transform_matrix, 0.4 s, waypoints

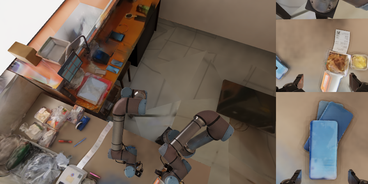R 441 201 120, -4 2 -100, -93 37 4, 88. L 300 407 316, 0 0 -100, -34 94 0, 88. Camera 296 129 1608, -26 -24 -93, -68 73 0
right matrix: -0.369 -0.928 -0.039 0.441 -0.929 0.369 0.021 0.201 -0.005 0.044 -0.999 0.120; gripper: 0.088
left matrix: -0.941 -0.339 -0.001 0.300 -0.339 0.941 -0.002 0.407 0.002 -0.002 -1.000 0.316; gripper: 0.088

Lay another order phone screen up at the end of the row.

right matrix: -0.370 -0.928 -0.039 0.434 -0.929 0.370 0.014 0.189 0.002 0.042 -0.999 0.058
left matrix: -0.941 -0.338 -0.002 0.300 -0.338 0.941 -0.002 0.408 0.002 -0.001 -1.000 0.316
